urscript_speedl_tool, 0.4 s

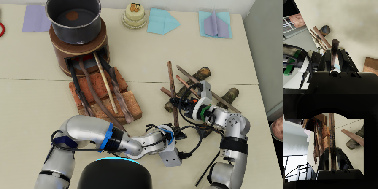R 158 729 348, -68 49 54, 64 76 13, 16. L 163 737 251, 55 73 41, -79 61 -2, 14. Camera 847, 7 89 45, 100 -7 0

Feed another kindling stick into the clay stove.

speedl(in_tool([-0.001, -0.003, 0.000, 0.00, 0.00, 0.00]), a=5) # right
rq_move(167) # right
speedl(in_tool([0.001, 0.001, 0.000, -0.01, -0.01, -0.02]), a=5) # left
rq_move(255) # left
